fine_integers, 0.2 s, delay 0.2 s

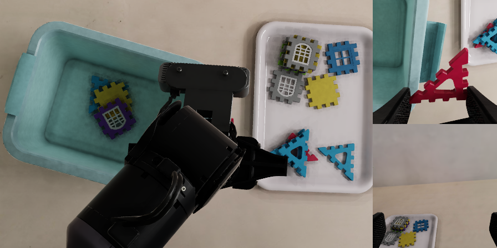R 188 -281 225, 99 11 -12, 9 -99 -12, 100. L 254 35 164, -2 -19 -98, -5 -98 19, 53. Camera 264 103 729, 5 -6 -100, 3 -100 7
18774,-28145,22505,-22431,119,-19802,9980,25368,3510,16368,29454,-833,-278,5289

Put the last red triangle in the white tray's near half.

18774,-28153,22529,-22430,107,-19822,9980,24180,-2278,15563,29334,6,-815,4644
